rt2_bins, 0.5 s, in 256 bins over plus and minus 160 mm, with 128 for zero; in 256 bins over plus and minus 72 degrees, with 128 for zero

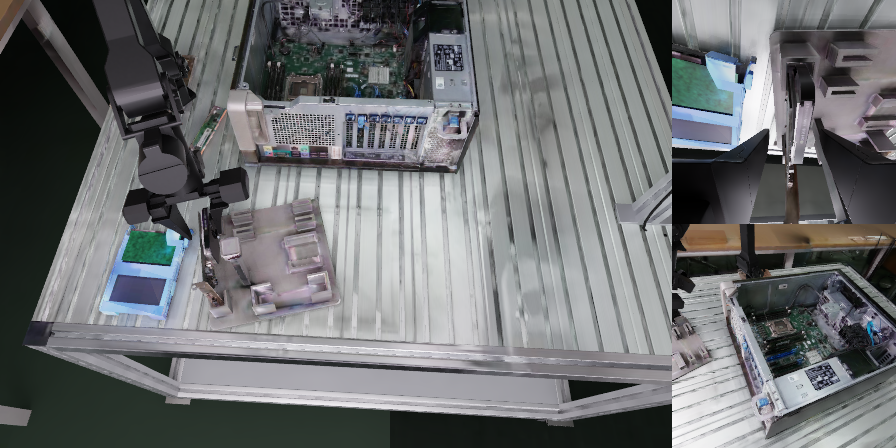R 325 -178 83, 35 -18 -92, 59 80 7, 46. Camera 710 -277 749, -31 34 -89, 74 67 0

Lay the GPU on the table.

0 131 127 122 128 128 128 119
